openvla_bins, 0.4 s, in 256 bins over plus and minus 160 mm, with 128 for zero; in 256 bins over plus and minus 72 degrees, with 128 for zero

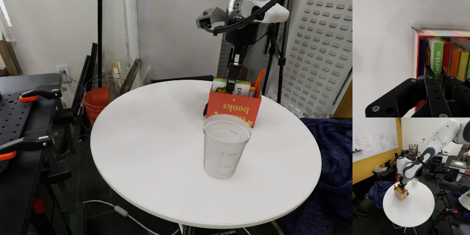R 145 -86 583, -5 83 56, 24 -53 81, 11. Camera 352, 4 -83 -55

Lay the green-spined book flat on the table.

128 128 128 128 128 128 1
